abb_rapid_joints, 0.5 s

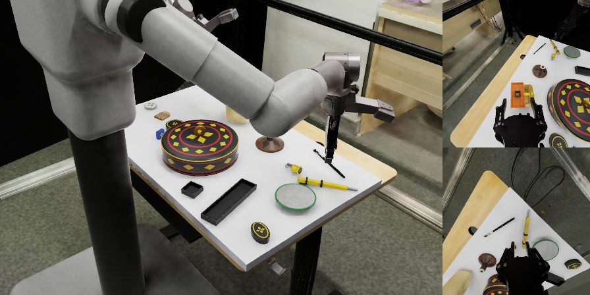R joints 46 39 -50 -66 140 26 -79, 489 -305 89, 7 4 -100, -74 -66 -7, 29. L joints -27 34 30 -83 -9 36 -50, 525 136 152, 37 -62 -70, -85 -53 1, 65. Camera -359 -932 783, 51 66 -55, 79 -61 0
T_ROB_R: MoveAbsJ [45.7,38.9,-50.2,-66.3,139.9,25.7,-78.6], vmax, fine, tool0;
T_ROB_R: g_MoveTo 29.4;
T_ROB_L: MoveAbsJ [-26.8,34.1,30.2,-83.2,-8.7,35.5,-50.0], vmax, fine, tool0;
T_ROB_L: g_MoveTo 65.4;

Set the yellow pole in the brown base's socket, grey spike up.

T_ROB_R: MoveAbsJ [45.7,37.2,-50.7,-60.2,139.8,26.6,-78.2], vmax, fine, tool0;
T_ROB_R: g_MoveTo 28.4;
T_ROB_L: g_MoveTo 64.2;
